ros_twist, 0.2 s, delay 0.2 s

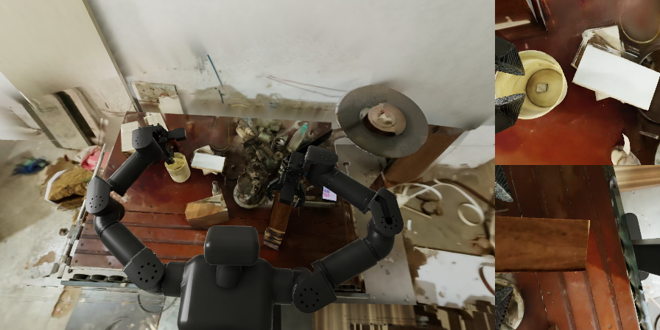R 322 -186 248, -26 6 -96, 24 97 -1, 95. L 558 338 175, 10 -11 -99, -97 -25 -7, 24. Camera -81 -49 1307, 49 2 -87, 5 -100 1

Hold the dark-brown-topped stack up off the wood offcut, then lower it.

right_twist: {linear: {x: -0.017, y: 0.007, z: -0.059}, angular: {x: 0.01, y: 0.02, z: -0.02}}
right_gripper: {position: 0.095}
left_twist: {linear: {x: 0.000, y: 0.000, z: 0.000}, angular: {x: 0.00, y: 0.00, z: 0.00}}
left_gripper: {position: 0.025}
